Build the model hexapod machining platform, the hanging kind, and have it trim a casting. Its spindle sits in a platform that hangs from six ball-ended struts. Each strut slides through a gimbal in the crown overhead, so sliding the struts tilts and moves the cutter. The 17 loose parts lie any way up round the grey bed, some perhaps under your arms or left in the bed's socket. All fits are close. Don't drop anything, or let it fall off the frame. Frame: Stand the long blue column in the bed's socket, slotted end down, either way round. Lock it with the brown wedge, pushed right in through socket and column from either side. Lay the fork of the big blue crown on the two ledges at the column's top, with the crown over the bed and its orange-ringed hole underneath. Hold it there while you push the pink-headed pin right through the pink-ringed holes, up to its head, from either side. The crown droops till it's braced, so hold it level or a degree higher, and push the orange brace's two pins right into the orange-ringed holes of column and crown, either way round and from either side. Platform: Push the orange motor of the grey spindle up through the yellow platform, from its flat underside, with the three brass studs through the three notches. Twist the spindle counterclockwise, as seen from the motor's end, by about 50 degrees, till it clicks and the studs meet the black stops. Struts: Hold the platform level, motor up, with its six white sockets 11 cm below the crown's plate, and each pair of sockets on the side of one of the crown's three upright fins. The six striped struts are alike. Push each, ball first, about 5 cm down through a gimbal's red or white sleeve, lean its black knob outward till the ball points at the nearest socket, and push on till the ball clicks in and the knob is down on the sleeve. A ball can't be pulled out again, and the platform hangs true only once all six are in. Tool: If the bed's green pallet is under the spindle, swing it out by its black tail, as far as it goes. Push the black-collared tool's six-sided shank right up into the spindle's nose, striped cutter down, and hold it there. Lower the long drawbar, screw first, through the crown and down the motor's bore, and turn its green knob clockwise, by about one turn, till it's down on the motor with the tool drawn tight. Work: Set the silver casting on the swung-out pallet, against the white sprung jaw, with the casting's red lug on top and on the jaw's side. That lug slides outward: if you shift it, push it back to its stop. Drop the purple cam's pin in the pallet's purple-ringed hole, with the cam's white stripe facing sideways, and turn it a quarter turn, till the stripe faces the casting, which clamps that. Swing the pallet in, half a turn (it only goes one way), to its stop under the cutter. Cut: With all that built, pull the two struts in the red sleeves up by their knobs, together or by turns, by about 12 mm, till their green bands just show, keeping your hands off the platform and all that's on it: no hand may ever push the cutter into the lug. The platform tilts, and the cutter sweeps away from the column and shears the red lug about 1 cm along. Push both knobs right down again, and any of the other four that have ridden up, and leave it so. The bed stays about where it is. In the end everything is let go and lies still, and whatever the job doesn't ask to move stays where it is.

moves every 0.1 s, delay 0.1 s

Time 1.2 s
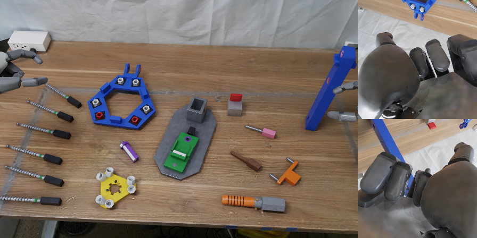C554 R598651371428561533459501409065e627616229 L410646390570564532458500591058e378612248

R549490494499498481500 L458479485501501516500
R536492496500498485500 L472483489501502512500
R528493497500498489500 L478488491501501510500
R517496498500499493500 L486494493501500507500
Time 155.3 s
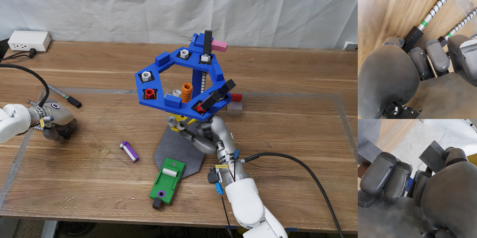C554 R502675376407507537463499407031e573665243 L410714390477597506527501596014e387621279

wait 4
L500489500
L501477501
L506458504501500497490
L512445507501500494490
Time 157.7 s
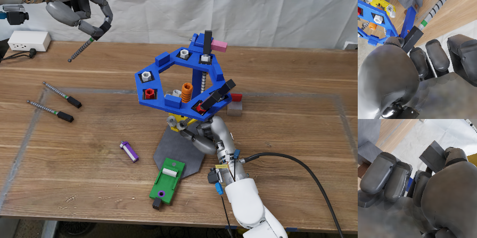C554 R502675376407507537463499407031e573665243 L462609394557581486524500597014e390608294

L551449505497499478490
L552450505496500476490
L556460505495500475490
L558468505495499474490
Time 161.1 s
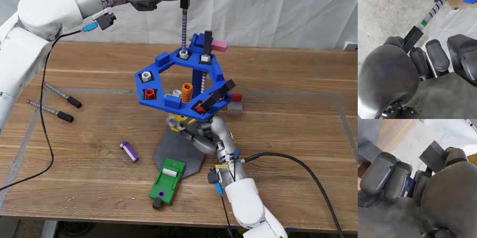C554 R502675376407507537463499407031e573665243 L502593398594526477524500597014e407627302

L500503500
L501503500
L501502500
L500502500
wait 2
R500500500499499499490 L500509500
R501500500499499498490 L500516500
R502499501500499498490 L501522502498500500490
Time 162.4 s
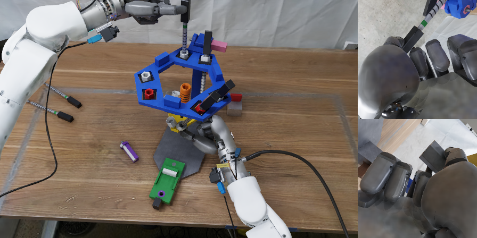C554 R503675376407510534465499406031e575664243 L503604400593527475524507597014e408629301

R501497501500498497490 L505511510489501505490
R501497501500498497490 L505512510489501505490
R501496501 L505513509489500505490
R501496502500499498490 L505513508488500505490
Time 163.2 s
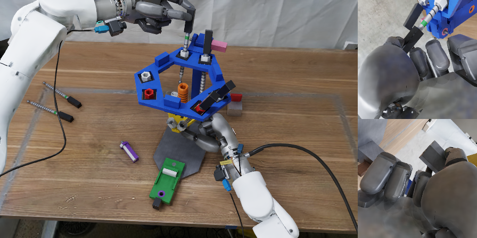C554 R503675376406517530469500405031e578664243 L506615407589530467520539590014e413620310

R500497501 L500507499497500501490
R500497501 L500504499
R501498501 L500504499
hold
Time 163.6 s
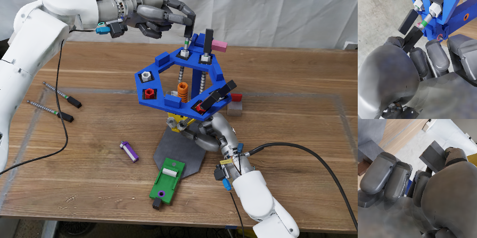C554 R503675376406517530469500405031e578664243 L506618407589530465520543588014e413619310

hold
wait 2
L501502499500500503490
L501505499499500505490
L502505498500501505490
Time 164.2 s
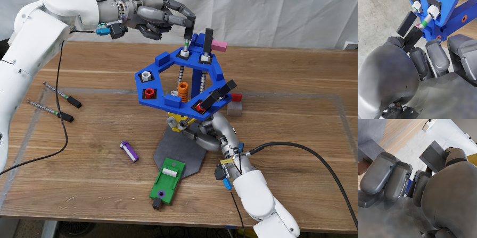C554 R503675376406517530469500405031e578664244 L506619406588532465519544588014e413619310

L501504498500501504490
L500505498
L499505497
L499506497
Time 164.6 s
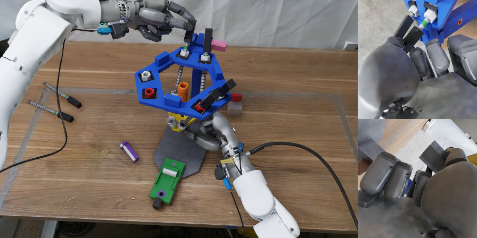C554 R503674376406517530469500405031e578664244 L506621406586536464517545587014e413618311

L498507497
L498506497
L498507497
L498508497
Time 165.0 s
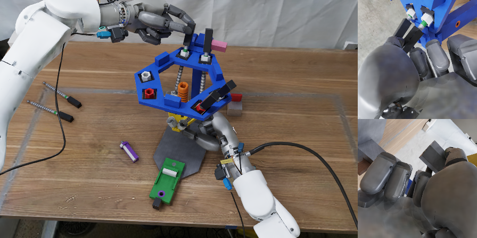C554 R503675376406517530469500405031e578664244 L506623405586536464518545588014e412619310

L498509497
L498507497
L498509497
L498510497
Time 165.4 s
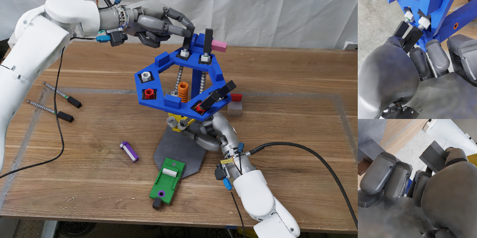C554 R503675376406517530469500405031e578664244 L505624404587536465518544588014e411621309

L498511496
R499498499 L498511496
R499498500 L498511497
R499498500 L500500500500500500490
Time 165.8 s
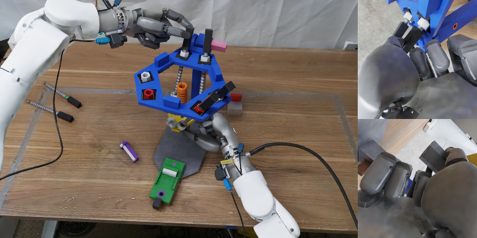C554 R503675376406517530469500405031e578664243 L505625404587536465518543588014e411621308

R499497500
R499497500
R499498500
hold
L500502500
L500502500500500500518
L500502500500500500518
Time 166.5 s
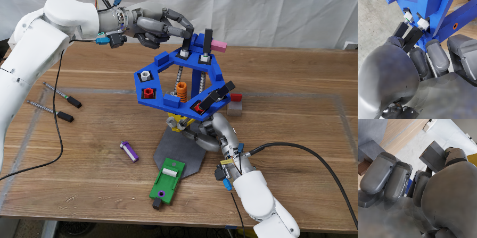C554 R503675376406517530469500405031e578664243 L505625404587535465518543588014e411621308

L499502500499500500515
R501503500
R502504500
R501504500 L501498500
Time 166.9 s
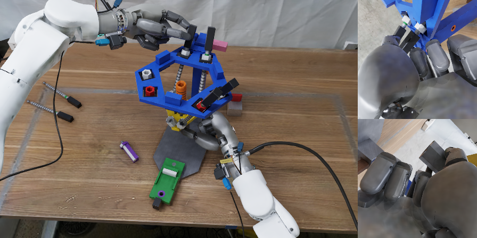C554 R503674376406516530470501405031e578664244 L505626404587535465518544588027e411621308

R501504500 L501498500
R501504500 L492492503
R501503500 L484485506
R501503500 L468495508505502507500
R501502500 L457508507509504514500
L452526505510506519511
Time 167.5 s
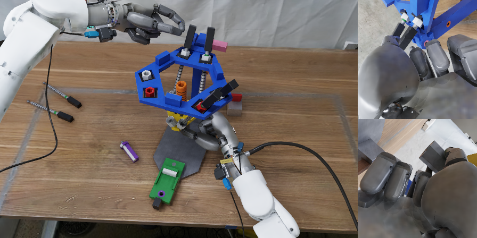C554 R503674376406516530469500405031e578664244 L497624405583542464518541589027e409618308

L454536502511507521511
L454541500511508521506
L454541499511508521500
L454541499511508522500
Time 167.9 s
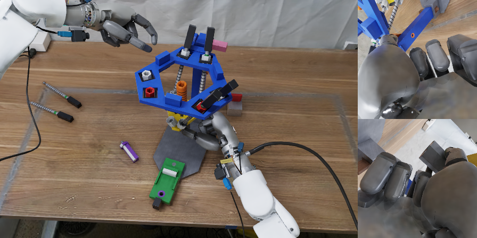C554 R503674376406517530469500405031e578664244 L479638406563570466517530594037e404613308

L455540499511508522500
L455540498512508522500
L455540499512508521500
L455541497511508521500
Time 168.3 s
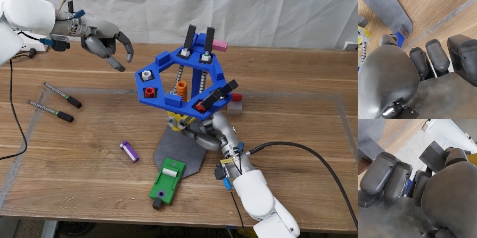C554 R503674376406517530469500405031e578664243 L458656407530593477521517596037e400611304

L456543496511508521500
L456543496511508522500
L458542495511508521500
L459542494510509521500
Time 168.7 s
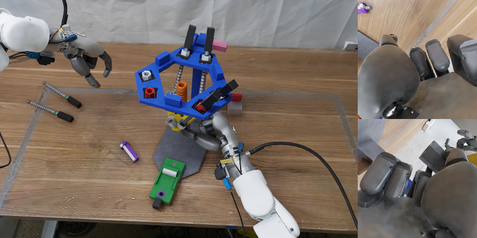C554 R503674376406517530469500405031e578664243 L441670407502600491527508596037e396611300

L458543493510509521500
L460544494510509521500
L459545493510508521500
L467542493508507517500
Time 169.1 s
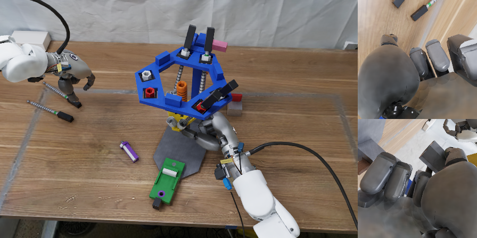C554 R503674376406517530469500405031e578664243 L421687408467594512538501593037e391613293

L473538493506505513500
L483531496503503507500
L490527497
L494518500
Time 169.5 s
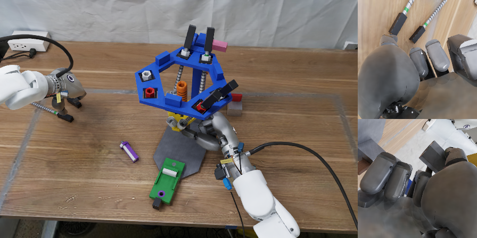C554 R503674376406517530469500405031e578664243 L413699407457588520542500591037e390615290

L495513499
L497507499
L498505499
L499503499
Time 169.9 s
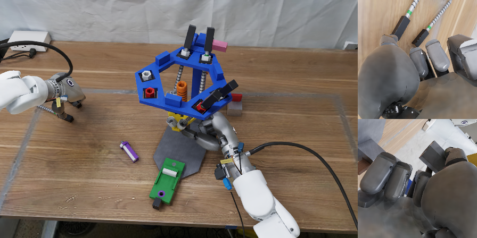C554 R503674376406517530469500405031e578664243 L412702407457588520542500591037e391617291

L499502499
L499502499
L499502499
L499502499
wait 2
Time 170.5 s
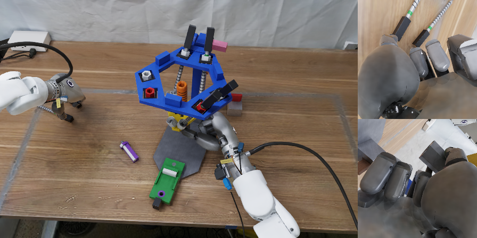C554 R503674376406517530469500405031e578664243 L412703407457588520542500591037e391617291

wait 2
L497511499500501501500
L493522499
L492528498499501500500
L492526499
L493517501
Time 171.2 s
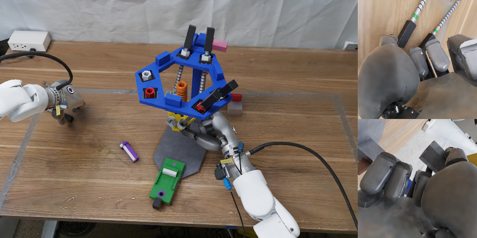C554 R503674376406517530469500405031e578664243 L409711407457588521544501590037e393619292

L495511501
L498505501
L499502501
L500502500499500500462
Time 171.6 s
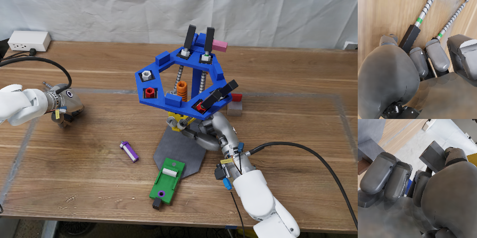C554 R503674376406517530469500405031e578664243 L408714407457588520544500590037e395621293

L500502499499500500462
L500500500500500500488
L500500500500500500488
L500500500500500500488
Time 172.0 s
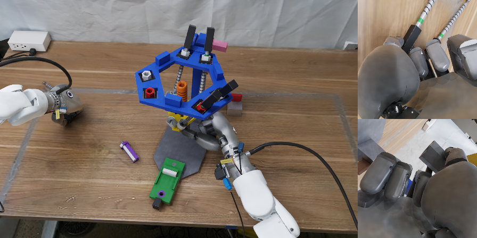C554 R503674376406517530469500405031e578664243 L408715407457588520544501590015e394620293

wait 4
L500488501
L500476502
L506456502501500497490
L512441502501500494490
L520432497499500490490
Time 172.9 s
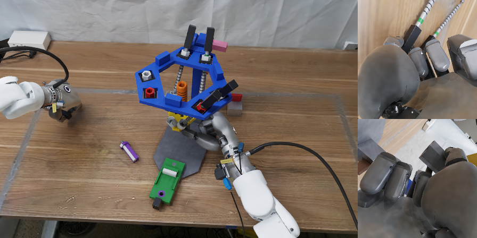C554 R503674376406517530469500405031e578664243 L410705405459590517543502590015e392617291

L526428493497499487490
L526426492497499486490
L525426492497500486490
L525427491497500486490
